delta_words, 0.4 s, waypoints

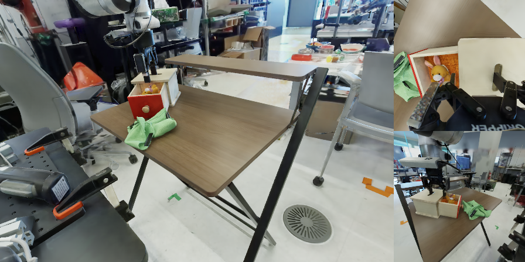R -194 215 790, 0 100 0, 14 0 99, 78. Camera 323, -5 50 86, 100 9 0

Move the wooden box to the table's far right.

R right 1 down 1 away 2 tipaway 0 close 1
